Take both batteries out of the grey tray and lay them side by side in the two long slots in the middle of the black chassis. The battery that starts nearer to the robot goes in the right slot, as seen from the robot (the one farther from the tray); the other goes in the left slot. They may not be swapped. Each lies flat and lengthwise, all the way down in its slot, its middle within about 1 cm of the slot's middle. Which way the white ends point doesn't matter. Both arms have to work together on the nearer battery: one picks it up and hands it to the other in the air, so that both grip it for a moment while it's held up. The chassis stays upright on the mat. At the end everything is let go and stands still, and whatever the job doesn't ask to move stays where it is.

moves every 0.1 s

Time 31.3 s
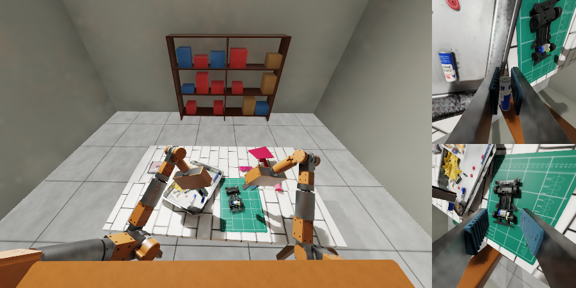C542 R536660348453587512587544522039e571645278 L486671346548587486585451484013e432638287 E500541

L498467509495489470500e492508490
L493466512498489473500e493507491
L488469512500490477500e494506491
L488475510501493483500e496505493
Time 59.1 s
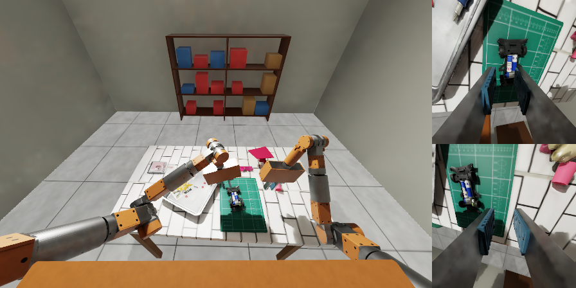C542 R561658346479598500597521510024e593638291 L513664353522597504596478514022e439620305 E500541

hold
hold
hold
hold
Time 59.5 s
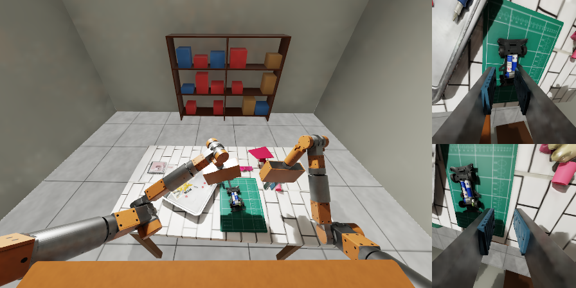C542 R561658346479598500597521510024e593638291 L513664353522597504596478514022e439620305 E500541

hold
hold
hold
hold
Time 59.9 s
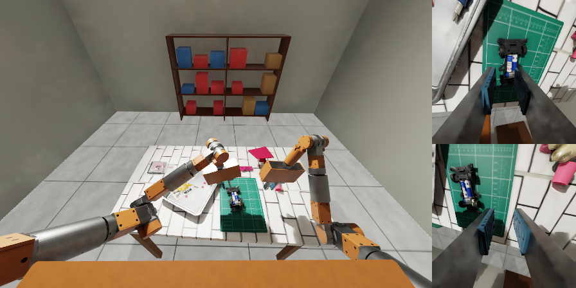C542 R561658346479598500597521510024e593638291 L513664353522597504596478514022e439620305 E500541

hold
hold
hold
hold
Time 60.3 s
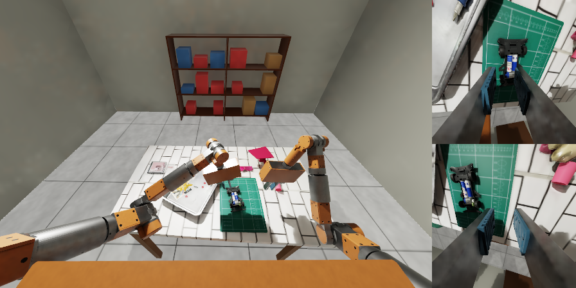C542 R561658346479598500597521510024e593638291 L513664353522597504596478514022e439620305 E500541

done
